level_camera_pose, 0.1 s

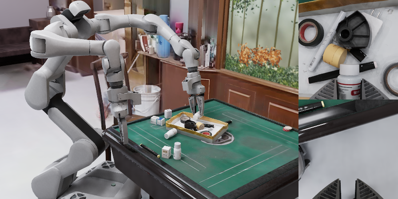R -107 697 1396, 11 99 -8, 31 -11 -94, 22. L 277 767 1864, 14 96 -22, -76 25 60, 34. Camera 847, 0 34 94, 100 0 0
R473674599511599492531489406022 L569692716514596478424525560034

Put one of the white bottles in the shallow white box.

R473674599511599492531489406023 L569697716514596477425525561000
